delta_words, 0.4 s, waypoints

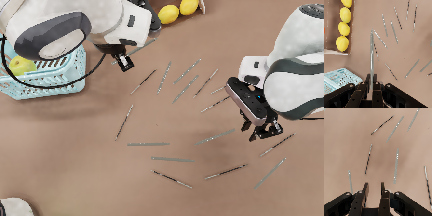R 138 753 253, -23 93 -28, -46 15 88, 28. L -174 590 398, -8 97 22, 49 22 -84, 10. Camera 851, -11 91 40, 99 12 0

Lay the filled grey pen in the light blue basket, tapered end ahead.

R right 76 down 63 near 75 tipaway 18 ccw 15 tipright 11 open 1 L left 120 down 15 away 46 tipnear 16 ccw 41 tipright 22 close 10
